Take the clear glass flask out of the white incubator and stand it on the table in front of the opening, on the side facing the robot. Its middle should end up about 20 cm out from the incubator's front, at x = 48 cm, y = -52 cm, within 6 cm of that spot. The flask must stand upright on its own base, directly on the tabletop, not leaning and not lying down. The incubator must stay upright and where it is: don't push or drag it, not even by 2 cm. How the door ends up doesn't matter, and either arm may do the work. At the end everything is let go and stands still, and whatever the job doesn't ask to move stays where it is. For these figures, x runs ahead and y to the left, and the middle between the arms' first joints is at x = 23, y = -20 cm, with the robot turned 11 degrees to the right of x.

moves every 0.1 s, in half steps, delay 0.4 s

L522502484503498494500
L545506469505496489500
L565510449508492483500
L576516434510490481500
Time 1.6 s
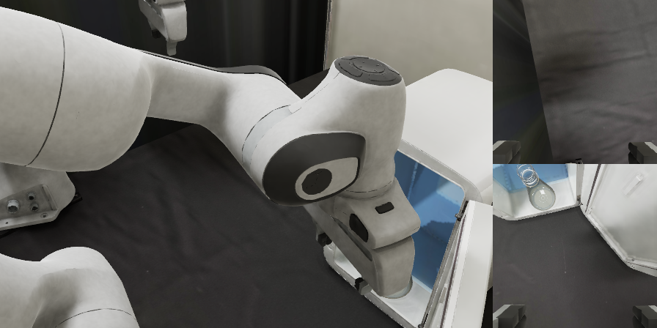C538 R530638369502600500543500410079e425553319 L455631521499600499544499410079e349552471

L579522428510488479500
L561522444506490483500
L556524442506490483500
L556524440508490479500
L563526431510490477500
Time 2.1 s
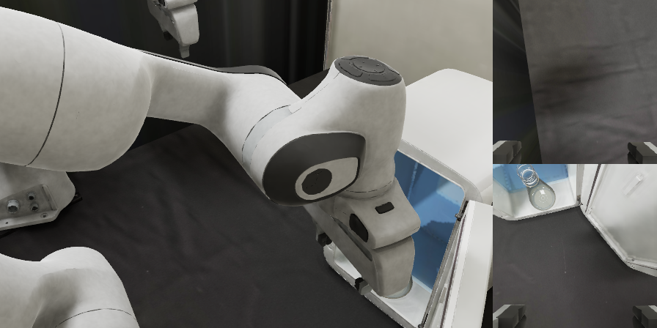C538 R530638369502600500543500410079e425553319 L465631514509599505546501411078e351552471

L548524441506490481500
L548526437506490481500
L550526435508490479500
L555528428512490477500
L542526441508492481500
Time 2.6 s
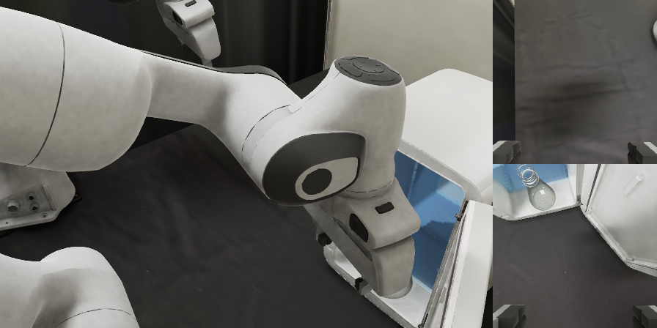C538 R530638369502600500543500410079e425553319 L475632504520597512549501413078e353551470

L543528443510492481500
L545528447514490480500
L552530440518490476500
L541528452514492482500
L543530447512492481500
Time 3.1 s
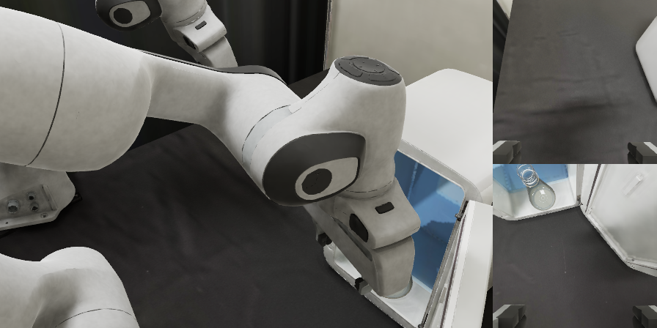C538 R530638369502600500543500410079e425553319 L485635490533592519553499415078e358550467

L547526443514492478500
L556528434516492476500
L545524445512494483500
L547524443512494481500
L548522443514494478500
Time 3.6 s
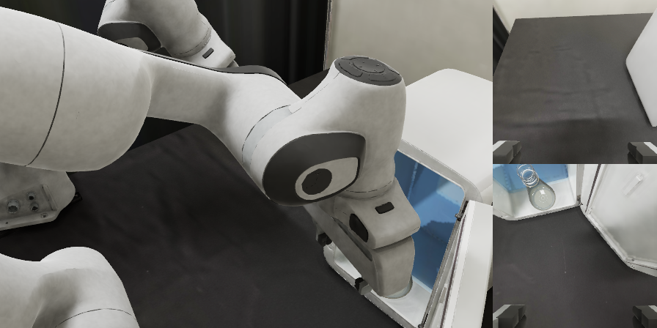C538 R530638369502600500543500410079e425553319 L492638479545584530556500417078e364551459

L552524434517494474500
L541518452516494478500
L539518452520494478500
L543518449522494476500
L548522439523494472500
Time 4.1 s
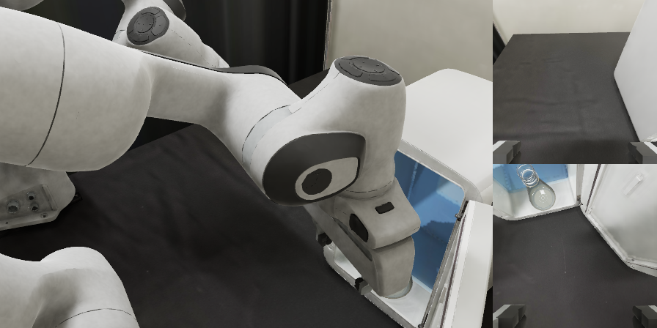C538 R530638369502600500543500410079e425553319 L501643465554576537558499418078e371555447

L540518454522494476500
L542520454523494474500
L545522451523494474500
L552526440523492470500
L546522455519492474500
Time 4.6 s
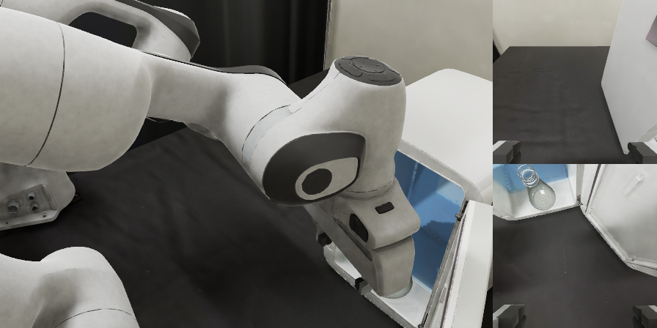C538 R530638369502600500543500410079e425553319 L508648453562566544559499419078e375566432

L548526453521492474500
L550530453523492474500
L554534442525490471500
L546528455522490476500
L550532453521492474500
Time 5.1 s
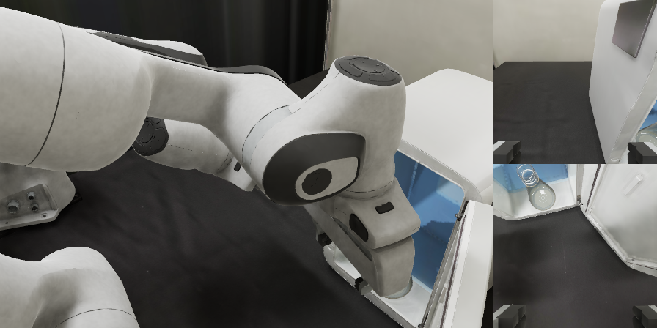C538 R530638369502600500543500410079e425553319 L513651442569554549559499419078e375580419

L553534450521492472500
L559538444523492470500
L552534455519492474500
L554538454519494474500
L557542452521494474500
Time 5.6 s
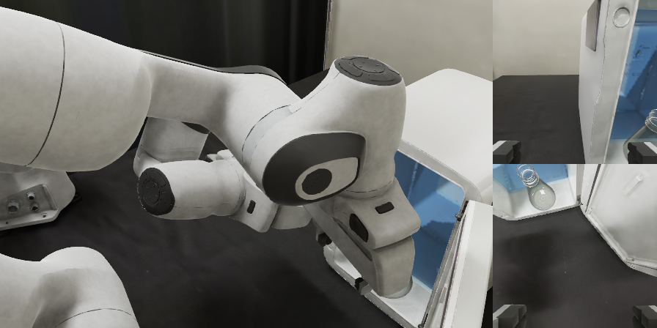C538 R530638369502600500543500410079e425553319 L521657430574538555560500420078e376599410

L565544447521494472500
L556540458518494476500
L560544458517496474500e556594498
L564546457517496474500e567586503
L570546455517496474500
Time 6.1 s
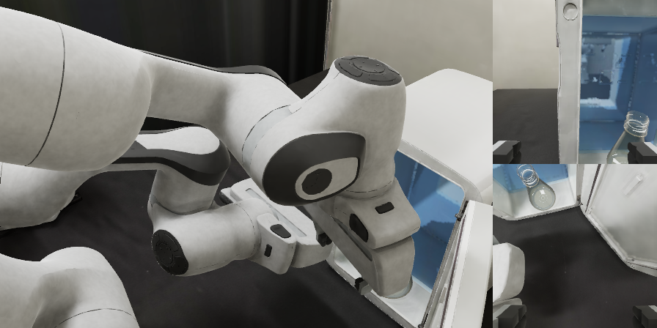C538 R530638369502600500543500410079e425553319 L529662419577522559560501420078e380617405

L562538462516496478500
L561534470514496480500
L556530480512498483500e572534513
L553526485512498483500e570518513
L547522489509498485500
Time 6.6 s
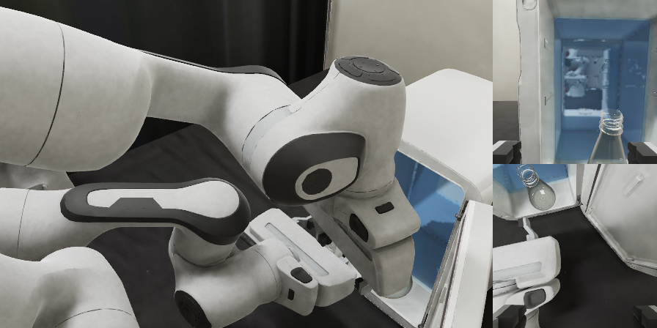C538 R530638369502600500543500410079e425553319 L538669410579508561561501421078e388630405

L541516490507496487500
L533512493505496489500
L528512495505496489500e547492511
L524514496505498491500e545488511
L524516498503498492500
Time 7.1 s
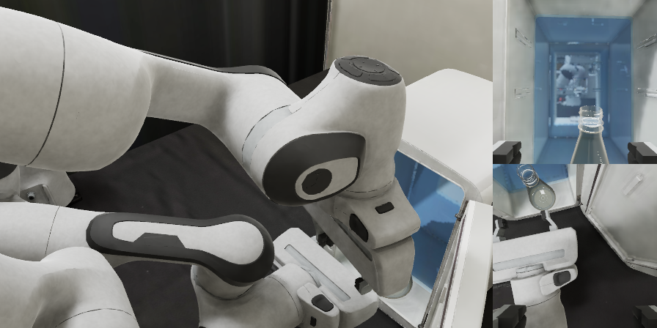C538 R530638369502600500543500410079e425553319 L546674407579499561561501421078e398635407

L524510498501496494500
L518502500500496496500e541474510
L512500503e533474507
L509500505
L505498506496494498500
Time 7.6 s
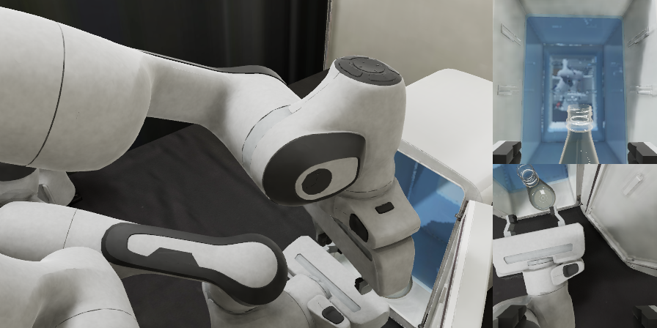C538 R530638369502600500543500410079e425553319 L549676405580494560560502420078e403636408

L503496506496494498500
L503498506
L503500506
L503500506
L502502504
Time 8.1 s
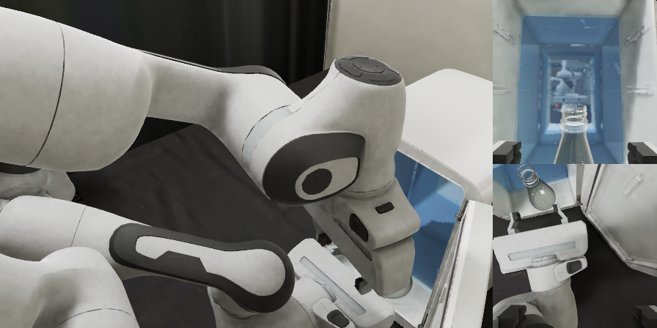C538 R530638369502600500543500410079e425553319 L551676404579492560560502420078e407634409

hold
hold
hold
hold
hold
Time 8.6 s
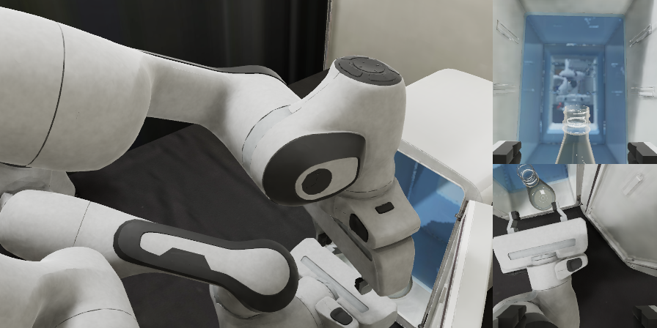C538 R530638369502600500543500410078e425553319 L552676405578493562562500422078e409632410

hold
L519496512
L539492524
L563492542
L573492549
L566494540e561492528
L561498530502506500500e557492526
L550504519500508502500
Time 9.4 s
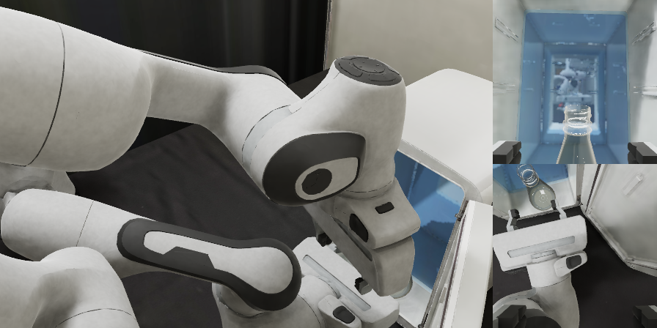C538 R530638369502600500543500410078e425553319 L553676407578493563563500422078e410632410

L537506512498506502500
L529504509496504504500
L525506506496504504500e528484515
L518508502498504504494e521484512
L512508501496504504494
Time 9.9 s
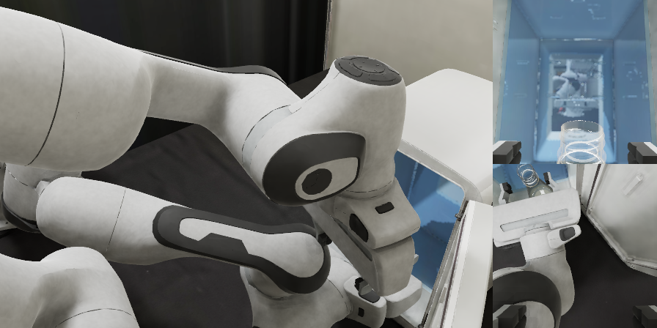C538 R530638369502600500543500410078e425553319 L564674416577490563564500423078e420632415

L508504499496502504489
L504502498498502502489
L502504498498502502489
L500506500498500502489
L500506500498500502489
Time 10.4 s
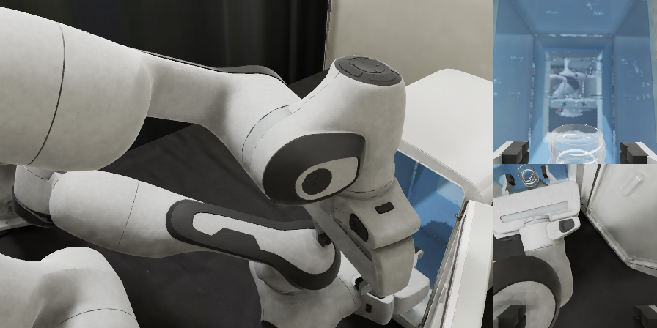C538 R530638369502600500543500410078e425553319 L567675417578491562562500422068e424631417

L502504502498500502489
L502502502500500502489
L502502502500500502494
L502502500500502502489
L502502500500502502494
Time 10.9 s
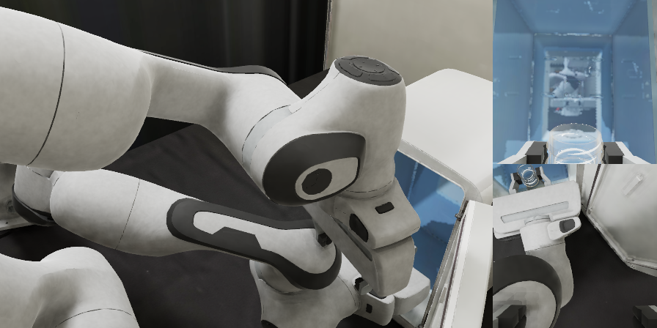C538 R530638369502600500543500410078e425553319 L567675416578492562562500422039e424630417

L502502500500502502494
L500494500500502502494
Re500500500 L500494500500500502504e496500498
L500488500
Re500500500 L498488500e489504495
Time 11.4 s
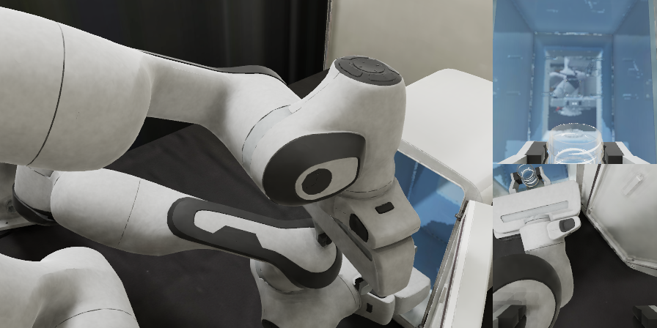C538 R530638369502600500543500410078e425553319 L567675417578492562562500422038e424630417

Re500500500 L498488500e487510493
Re500500500 L498488500e483518492
L492482497
Re500500500 L490484497e475520486
Re500500500 L487488495e470528485
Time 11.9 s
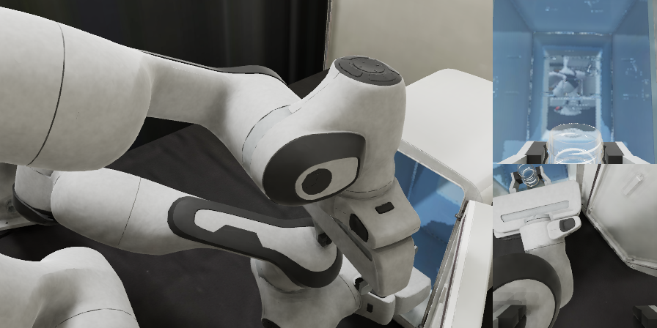C538 R530638369502600500543500410078e425553319 L568675416578493562562500421038e424630417

Re500500500 L487490495506500497500e470536485
L483484492506502497500
L485484491506502495500
L485486493506502495500
L490486497506500497500
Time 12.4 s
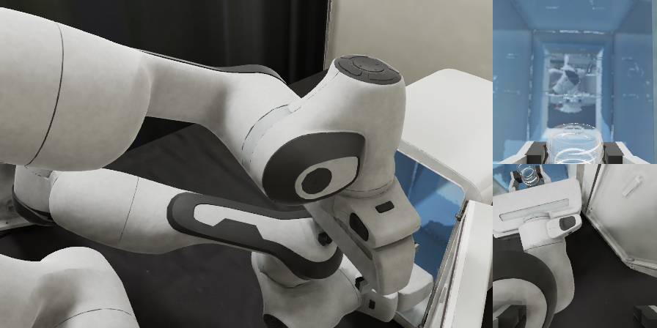C538 R530638369502600501543500410078e425553319 L568673416578495563563499422038e423630417

L492490499506500497500
L492490501506500497500
L492490499
L492492499
L494496497
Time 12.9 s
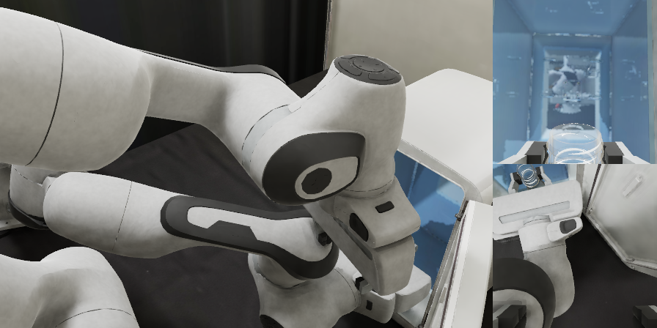C538 R530638369502600501543500410078e425553319 L567673415578495562562499421038e421632415

L496498498
hold
L502502504
L502502504
hold
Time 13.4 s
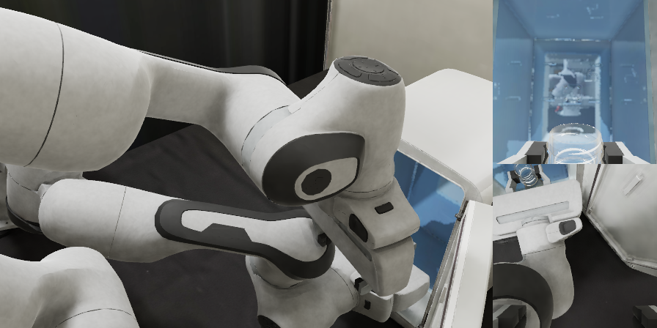C538 R530638369502600501543500410078e425553319 L566671415578492562562500421038e419633415

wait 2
L483500488498508500500
L463500474498516500500
L438498460498524500500
L417496452500528496500e403472460
L417496458500526496500e410470463
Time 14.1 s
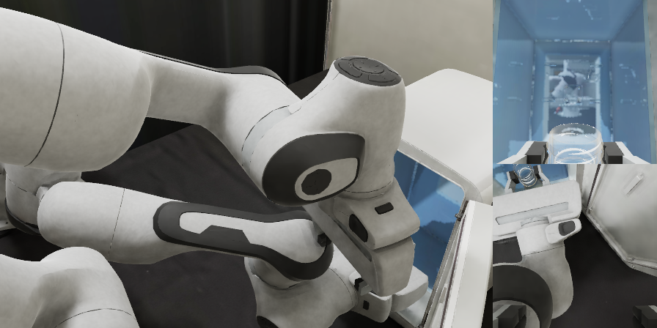C538 R530638369502600500543500410078e425553319 L566672415579492561561501421038e417634414

L412502463500528496500
L412506467496532500500
L415506470496532500500
L413510471496534500500e408492481
L408516469498536498500e406506487
